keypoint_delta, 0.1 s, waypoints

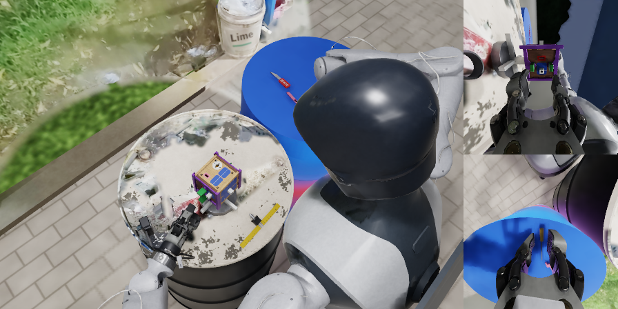R 332 1140 795, 6 95 -30, -98 0 -21, 25. L -113 1063 449, 43 -1 90, -1 -100 0, 42. Camera 1192, 0 86 52, 100 0 0

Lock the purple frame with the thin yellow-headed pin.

R500509500504500502496500501 L500500500500495499499504500
